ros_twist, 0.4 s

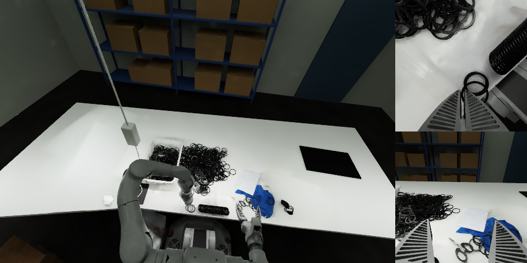R 355 -262 228, 93 -1 -37, -1 -100 1, 119. L 393 115 43, -1 0 -100, -70 -72 1, 6. Camera -51 35 1280, 68 5 -73, 10 -99 3

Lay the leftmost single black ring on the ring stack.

right_twist: {linear: {x: 0.000, y: 0.000, z: 0.000}, angular: {x: 0.00, y: 0.00, z: 0.00}}
right_gripper: {position: 0.119}
left_twist: {linear: {x: 0.003, y: -0.026, z: -0.016}, angular: {x: 0.00, y: -0.01, z: -0.03}}
left_gripper: {position: 0.000}
